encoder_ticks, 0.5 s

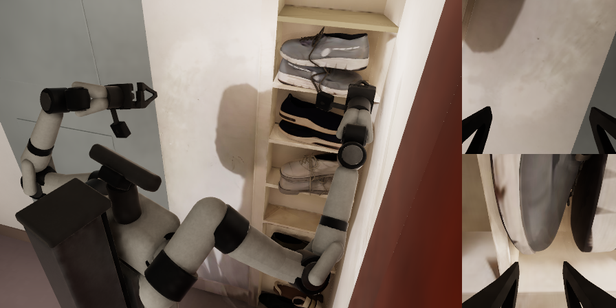R joints -35 37 11 -112 -32 -4 -44, 670 -241 229, 94 34 2, -2 0 100, 40. L joints 15 71 113 -138 25 -47 -92, 320 256 199, 93 1 -36, -13 94 -31, 89. Torso joints 481. Base. Camera -313 -544 736, 63 48 -60, 61 -79 0
1655,2466,2176,776,1679,1997,1544,40,2224,2850,3338,482,2330,1515,996,89,481,0,0,2048

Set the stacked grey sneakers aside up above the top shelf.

1606,2435,2131,853,1645,1991,1574,42,2224,2850,3338,482,2330,1515,996,89,481,0,0,2048
